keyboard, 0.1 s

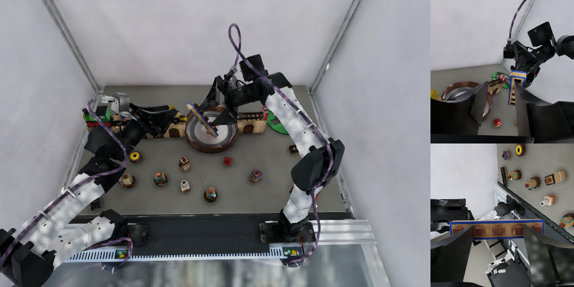R -13 582 488, -85 51 7, 52 86 0, 78. L -134 522 457, 60 -27 75, 65 -39 -66, 40. Camera 902, 1 84 54, 100 -2 0

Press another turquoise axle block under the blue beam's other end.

R> x41 L> a14 f39 w2 k10 q2 j5 z6
